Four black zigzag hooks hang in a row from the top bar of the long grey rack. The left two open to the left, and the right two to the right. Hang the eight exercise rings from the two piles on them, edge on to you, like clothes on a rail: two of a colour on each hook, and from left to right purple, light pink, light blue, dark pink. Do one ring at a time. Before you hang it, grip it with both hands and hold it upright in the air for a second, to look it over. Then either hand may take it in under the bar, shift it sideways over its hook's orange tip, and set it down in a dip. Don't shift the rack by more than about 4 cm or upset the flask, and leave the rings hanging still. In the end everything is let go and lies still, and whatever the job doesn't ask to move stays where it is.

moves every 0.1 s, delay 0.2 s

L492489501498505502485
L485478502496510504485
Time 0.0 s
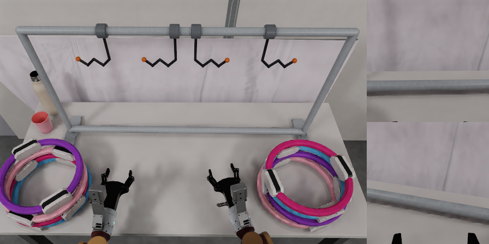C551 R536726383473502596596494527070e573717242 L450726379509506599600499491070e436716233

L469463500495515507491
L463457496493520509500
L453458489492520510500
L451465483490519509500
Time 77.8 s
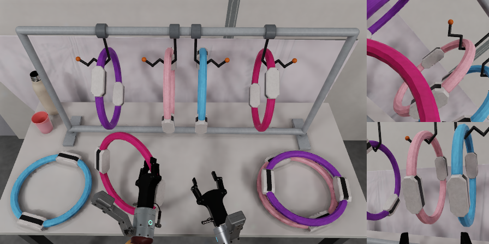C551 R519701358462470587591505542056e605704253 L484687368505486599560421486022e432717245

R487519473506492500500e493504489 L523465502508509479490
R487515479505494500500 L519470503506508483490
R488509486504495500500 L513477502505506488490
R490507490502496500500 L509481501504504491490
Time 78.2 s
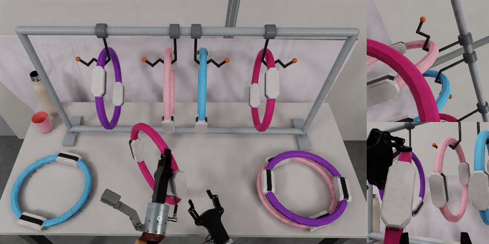C551 R515707346452461579585501552056e604704250 L495675369512473596530409471022e439720248

R494504495 L505489501502502495490
R497502498 L502493500
L501496500
L501496500
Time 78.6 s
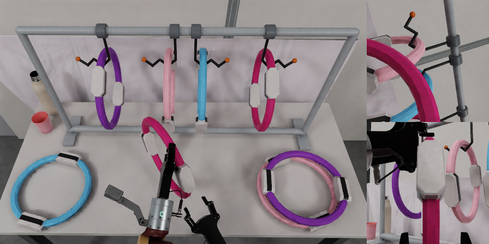C551 R513709344450459577584500555056e603705250 L497671369514470594523408467022e441720250

L500495500
L500495500
L500496500
L500497500
L500498500
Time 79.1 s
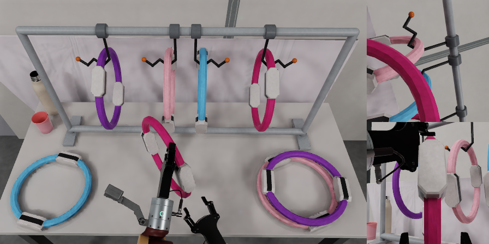C551 R512709344450459576584500555056e603705250 L497670369514469594522408467022e441720250

hold
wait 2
R495494508498500499500
R491487517497500497500
R489481520
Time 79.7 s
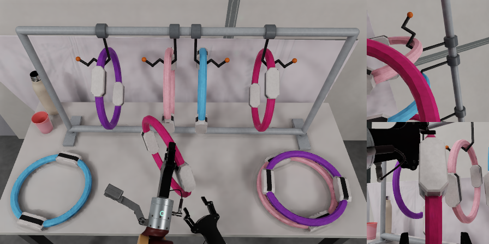C551 R511709345449462577584500555056e603705251 L497670369514469594522409466022e442720250

R490484519
R492489515
R494493511
R498497506500500500460
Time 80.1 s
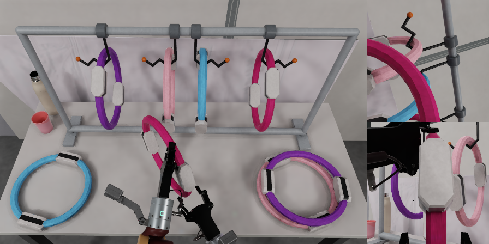C551 R507704352448463577583499555056e602706254 L497670369514469594522409466022e442720250

R500499503500500501460
R500499501500500500460
R500499501500500500474
R500499501500500500479
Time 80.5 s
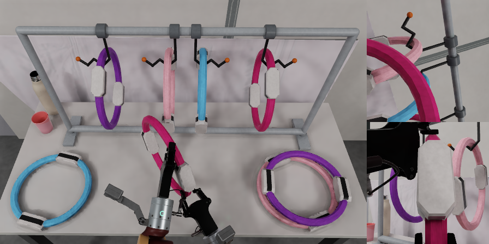C551 R506703353449463577583499555022e600707256 L497670369513469594522409466022e442720250

R500499500500500500479
R500500500500500500479
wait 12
L501501499500500500522
L501501499500500500522
L500501500500500500518
R501498500 L498501501
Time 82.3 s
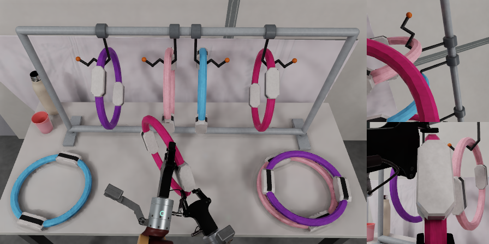C551 R506704353448463577583499555022e600707256 L497669369514468594522409466040e442720250

R501498500 L498501501
R500498500
R500498500
L492502490500500500513
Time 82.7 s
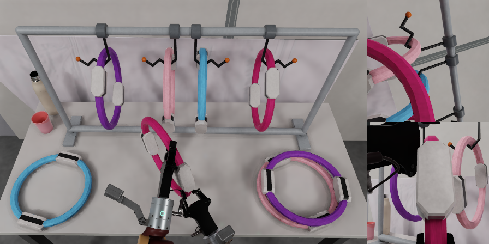C551 R506704353448463577583499555022e601707256 L497669369514468594522409466043e441720249

L486502480500500500513
R507501487500502500490 L474511476500498503508
R513503473501503500490 L466519477500496506500
R530506460500506501490 L468531491498492514500
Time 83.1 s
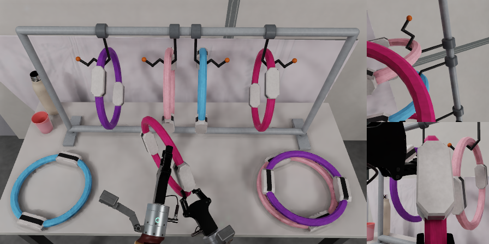C551 R507703352450462578584499554022e602706253 L491671363513468594524409466055e436718243

R545507455499510501490 L474537504497489519500
R556505461498515500490 L476536512495489521500
R561503469497517500490 L477533515493491521500
R564498475497520500490 L477527517492493521500
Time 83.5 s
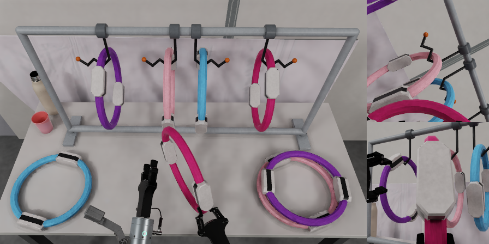C551 R525703337462461584591499541022e608698241 L480685362507476597549417475055e427714236

R564497478496521500490e508471464 L475524519490494522500
R565493483495523500490e502474465 L472521519489495521500
R567491487495526500490 L469519519489497520500e482491511
R562487506495524499490 L465518518488499520500
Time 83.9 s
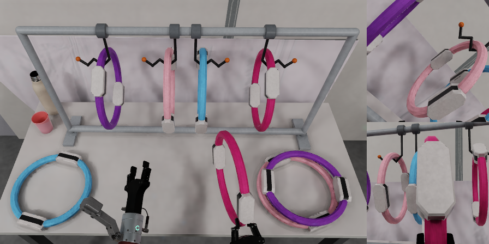C551 R552701330491464593599501511022e613688229 L469697369503494600574433494055e421711238

R556485523495521499490 L460519516486500520500
R543481541497513498490e493510501 L457517511486501519500
R532481554497507498490e492519510 L455516507486503519500
R529479559496505499490 L453518502485505518500
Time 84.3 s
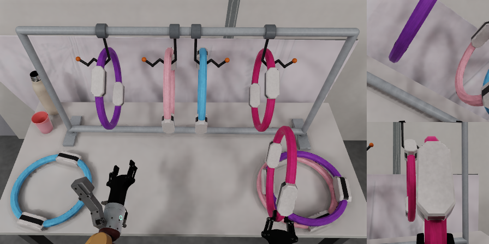C551 R574696339517472595598500482022e614685226 L454707374503517598590456506055e410703241

R523476562496502499490 L452519498485506518500
R521471563496499499490 L451521494484506518500
R522471563496498499490 L453522491484507517500e476458496
R523467561495497499490 L460517491486507514500e483465496
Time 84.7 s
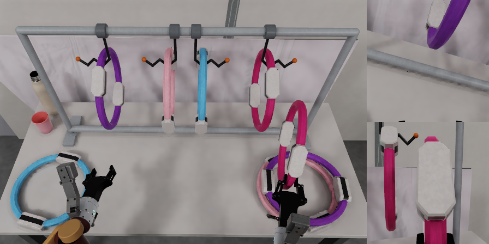C551 R584691364521482596598498479022e614691236 L435716372504542591598480505055e396688241

R524466560493496500490 L466515491488505511500
R526461558493495501490e508497542 L476510493492504508500
R528458556492494502490e508493544 L483508495494503506500
R525459546493493502490 L491504497497501503500
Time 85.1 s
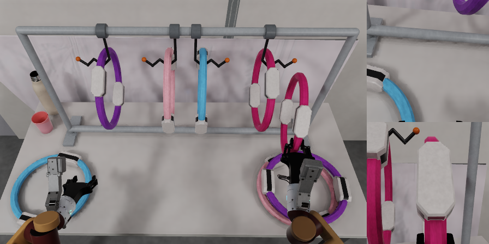C551 R591681389513495599599497486022e618690253 L422723368504558582600496498055e390676240

R523460536494493501490 L497501499
R518471525494494501490
R515476517496496501490
R508487508
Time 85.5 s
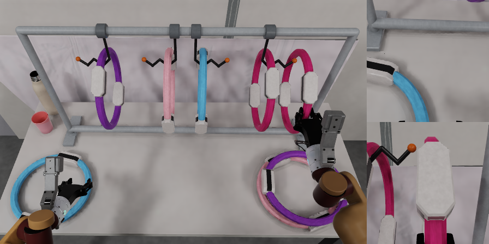C551 R598668405502507600600500498022e621686265 L419724367503560580600499497055e389673240

R504494503
hold
hold
R502501500
